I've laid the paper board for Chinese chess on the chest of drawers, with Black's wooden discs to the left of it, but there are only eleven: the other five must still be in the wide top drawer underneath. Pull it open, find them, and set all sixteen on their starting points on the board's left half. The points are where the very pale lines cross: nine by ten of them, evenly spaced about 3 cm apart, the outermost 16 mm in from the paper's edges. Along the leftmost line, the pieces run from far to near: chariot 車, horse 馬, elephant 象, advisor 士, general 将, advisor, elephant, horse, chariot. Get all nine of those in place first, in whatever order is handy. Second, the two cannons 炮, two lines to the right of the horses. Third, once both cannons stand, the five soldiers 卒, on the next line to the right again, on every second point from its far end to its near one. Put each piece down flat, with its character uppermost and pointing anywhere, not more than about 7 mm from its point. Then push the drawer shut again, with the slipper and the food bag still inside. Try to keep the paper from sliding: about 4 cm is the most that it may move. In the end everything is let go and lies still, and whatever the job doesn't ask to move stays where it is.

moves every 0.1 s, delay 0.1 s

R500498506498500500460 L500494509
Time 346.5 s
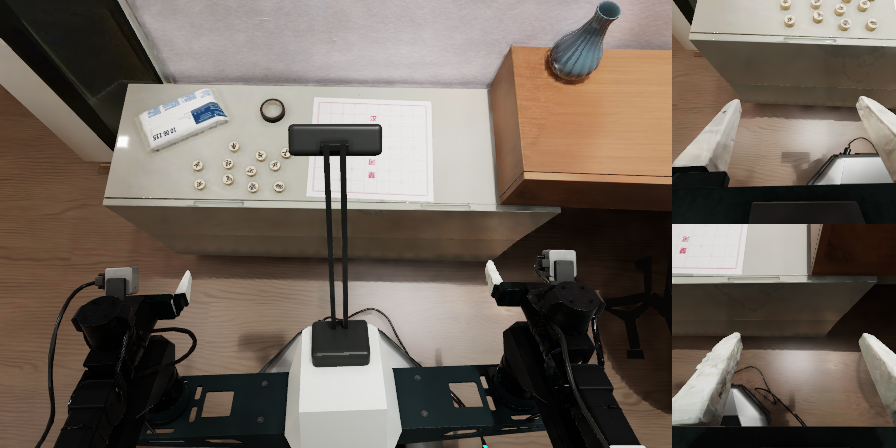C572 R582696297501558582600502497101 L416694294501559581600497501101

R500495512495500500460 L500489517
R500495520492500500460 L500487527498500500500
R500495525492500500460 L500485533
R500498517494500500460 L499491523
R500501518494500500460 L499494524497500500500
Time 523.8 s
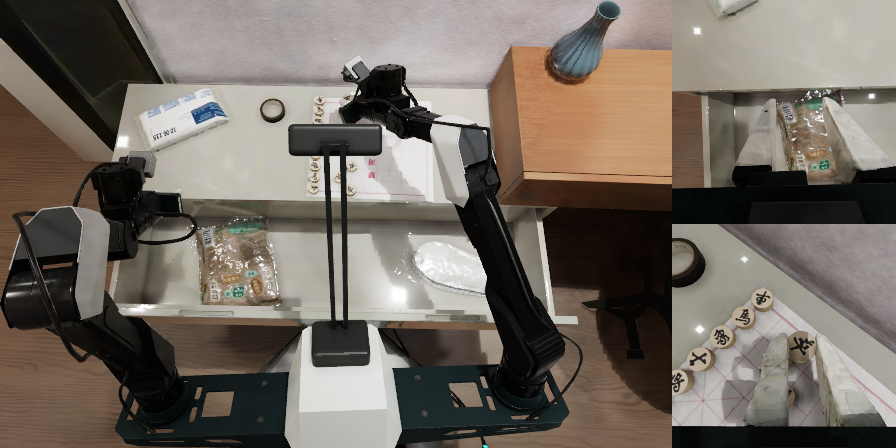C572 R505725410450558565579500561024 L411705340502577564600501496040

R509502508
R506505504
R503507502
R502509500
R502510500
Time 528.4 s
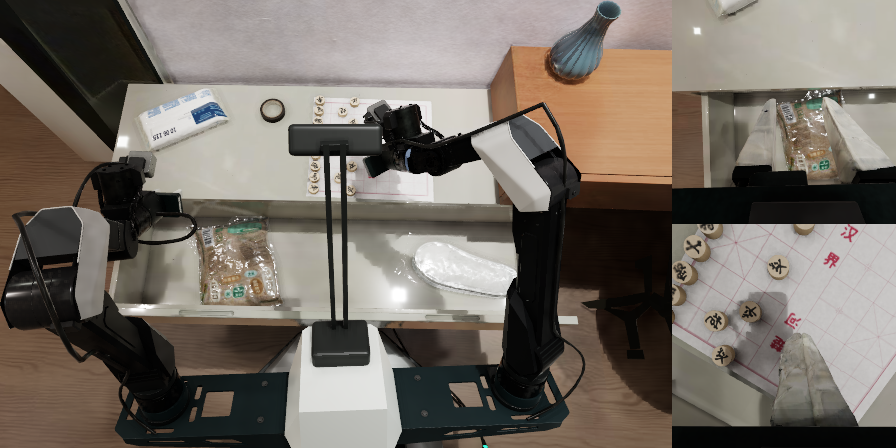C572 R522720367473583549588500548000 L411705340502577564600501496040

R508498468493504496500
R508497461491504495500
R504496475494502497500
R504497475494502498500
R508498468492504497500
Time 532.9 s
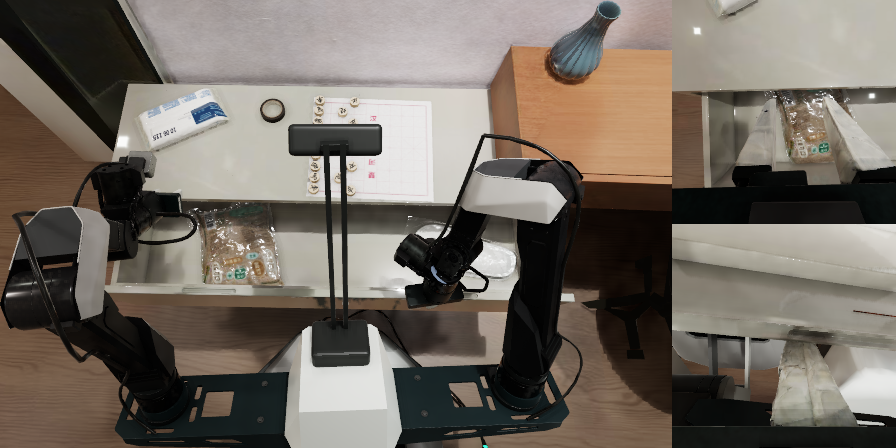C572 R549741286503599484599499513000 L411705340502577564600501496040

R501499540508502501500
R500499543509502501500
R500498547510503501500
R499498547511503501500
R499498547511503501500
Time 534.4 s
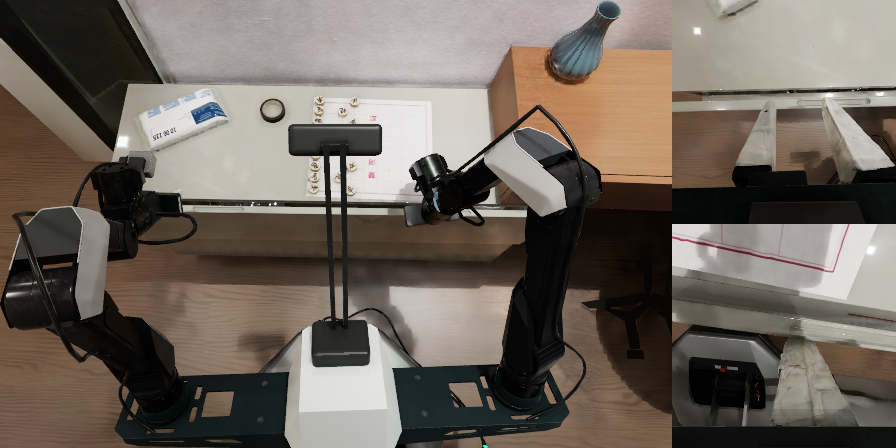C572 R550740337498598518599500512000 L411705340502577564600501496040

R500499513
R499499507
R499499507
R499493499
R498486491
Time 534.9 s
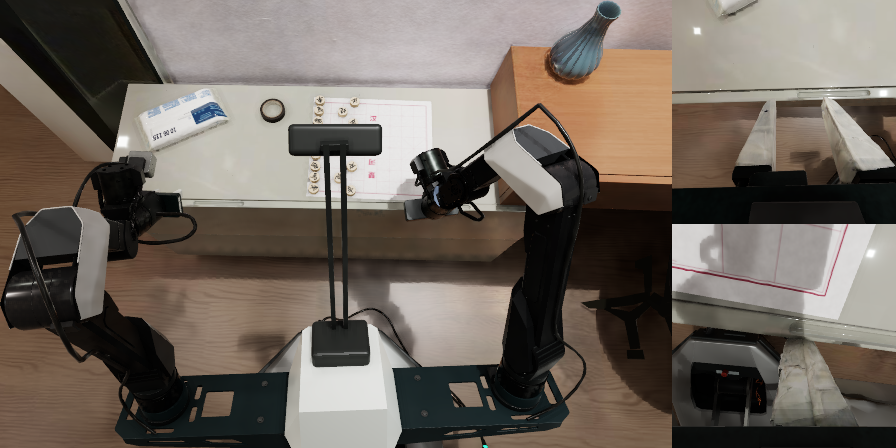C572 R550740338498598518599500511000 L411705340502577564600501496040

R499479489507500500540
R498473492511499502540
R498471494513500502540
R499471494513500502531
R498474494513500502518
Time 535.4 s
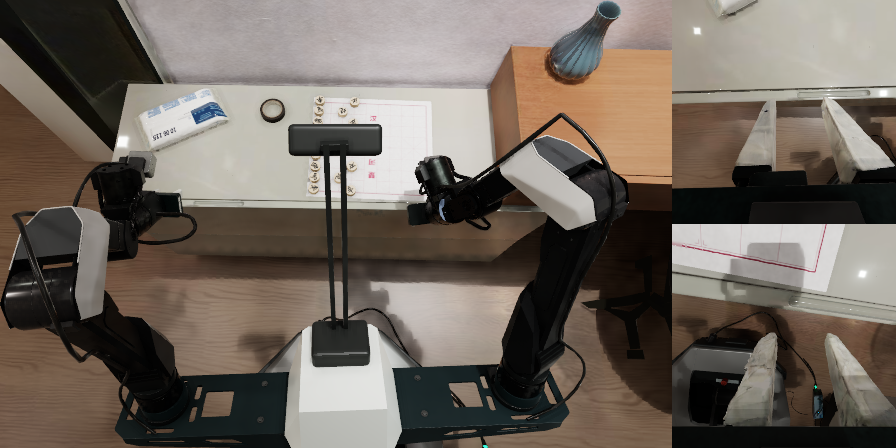C572 R550730335498595532599499511047 L411705340502577564600501496040

R498476495513500502508
R498477496512499502500
R498477496512499502500
R499486497508500502500
R499495497
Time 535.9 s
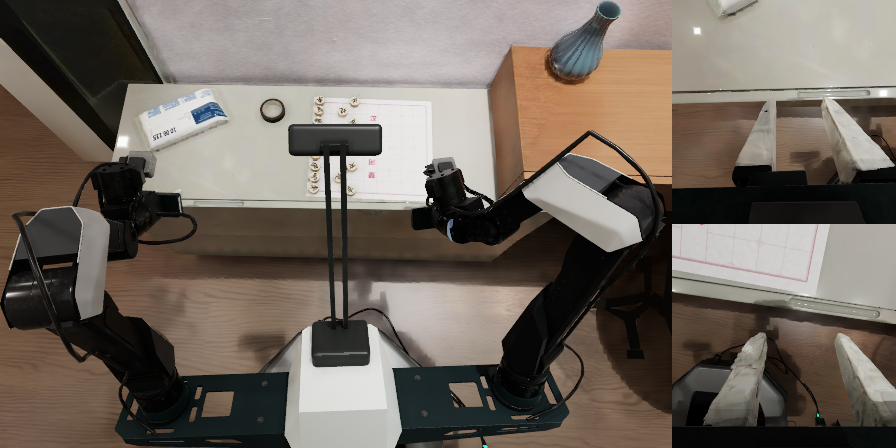C572 R550719334495586551599499510059 L411705340502577564600501496040

hold
hold
hold
hold
hold
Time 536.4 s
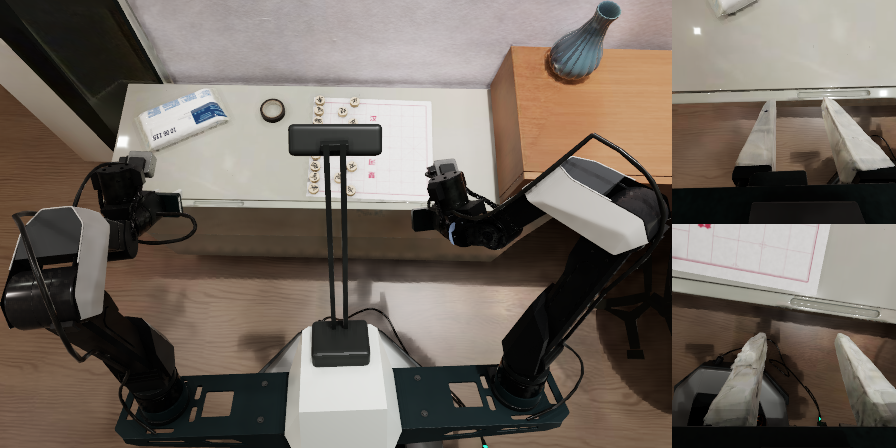C572 R550719333495585552599500510059 L411705340502577564600501496040

hold
hold
hold
hold
hold
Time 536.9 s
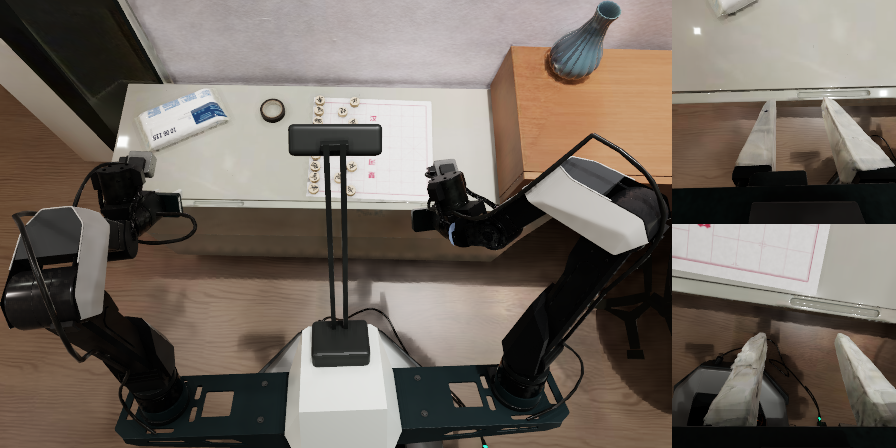C572 R550719333495585552599500511059 L411705340502577564600501496040

hold
hold
hold
hold
hold
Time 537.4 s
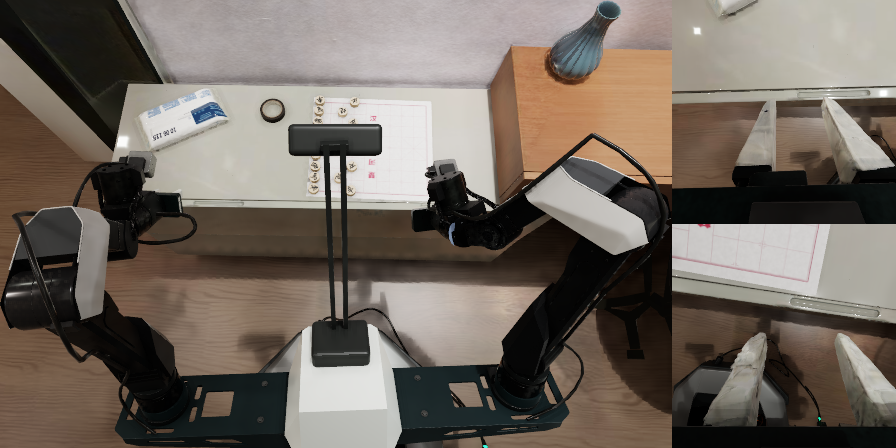C572 R550719333495585552599500510059 L411705340502577564600501496040

done
